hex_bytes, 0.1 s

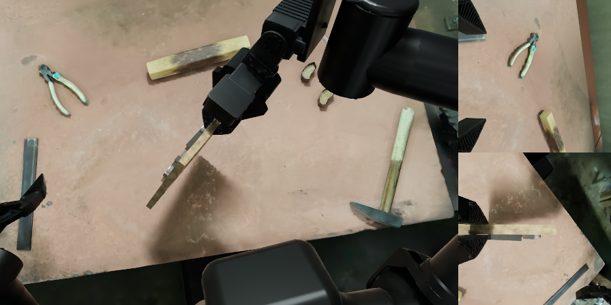R -25 626 194, -40 89 -23, -77 -19 61, 13. L -437 759 138, 20 58 79, 97 -2 -23, 103. Camera 921, 0 98 22, 100 0 0

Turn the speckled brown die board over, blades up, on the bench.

8058027FB8037FF6F4FFF800800800800800800000
